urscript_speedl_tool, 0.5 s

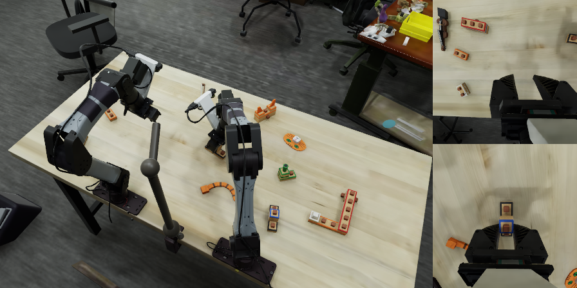R 6 1021 820, -22 96 15, 62 1 78, 31. L -251 867 843, 12 91 39, 85 11 -51, 51. Camera 1064, 0 78 63, 100 0 0

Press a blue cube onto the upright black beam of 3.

speedl(in_tool([-0.045, -0.015, 0.043, 0.07, -0.15, 0.04]), a=5) # right
rq_move(255) # right
speedl(in_tool([0.000, 0.000, 0.000, 0.00, 0.00, 0.00]), a=5) # left
rq_move(117) # left
